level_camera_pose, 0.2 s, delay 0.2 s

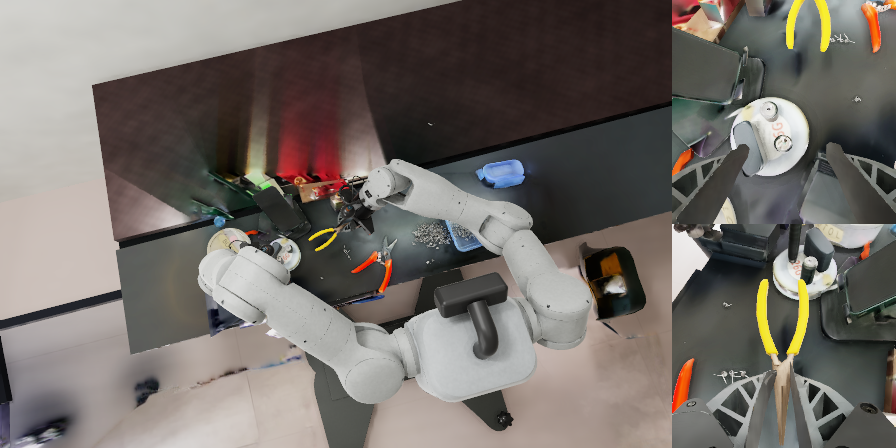R 7 1324 337, -49 82 -29, -51 0 86, 16. L -180 1310 239, 37 89 28, 61 0 -79, 70. Camera 1413, 0 97 25, 100 0 0
R502831334451582471449500586016 L455828310537589528561500421070

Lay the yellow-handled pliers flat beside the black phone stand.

R502831334451582471448500586001 L468825317538589527558500419070
